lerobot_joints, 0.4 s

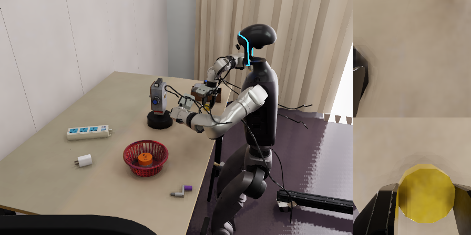R joints -68 -64 57 -29 51 77 34, 239 -118 61, 7 19 -98, 95 -31 1, 36. L joints -54 63 -53 0 -42 0 -51, 283 57 97, 11 -85 -51, -98 0 -20, 81. Camera -97 1120 756, 32 -80 -51, -93 -37 0
{"right_j1.pos": -68.2, "right_j2.pos": -64.5, "right_j3.pos": 57.3, "right_j4.pos": -28.7, "right_j5.pos": 51.4, "right_j6.pos": 77.4, "right_j7.pos": 33.8, "right_grip.pos": 43, "left_j1.pos": -53.5, "left_j2.pos": 62.6, "left_j3.pos": -53.3, "left_j4.pos": 0.2, "left_j5.pos": -42.2, "left_j6.pos": -0.1, "left_j7.pos": -50.9, "left_grip.pos": 100}

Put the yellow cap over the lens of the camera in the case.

{"right_j1.pos": -75.9, "right_j2.pos": -71.5, "right_j3.pos": 60.7, "right_j4.pos": -16.5, "right_j5.pos": 48.1, "right_j6.pos": 76.1, "right_j7.pos": 46.0, "right_grip.pos": 0, "left_j1.pos": -53.5, "left_j2.pos": 62.6, "left_j3.pos": -53.3, "left_j4.pos": 0.2, "left_j5.pos": -42.2, "left_j6.pos": -0.1, "left_j7.pos": -50.9, "left_grip.pos": 100}
